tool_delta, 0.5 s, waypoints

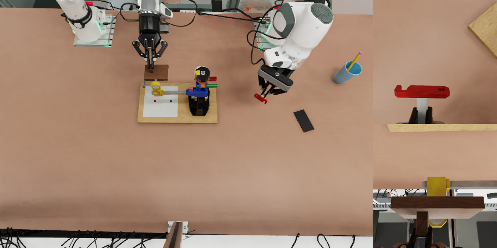R -133 647 453, 0 49 -87, 100 -2 -1, 12. L 333 763 394, -13 97 -22, -76 5 65, 12. Camera 936, 0 95 32, 100 0 0

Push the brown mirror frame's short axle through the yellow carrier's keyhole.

R500500500500500500489 L518512464502510569488
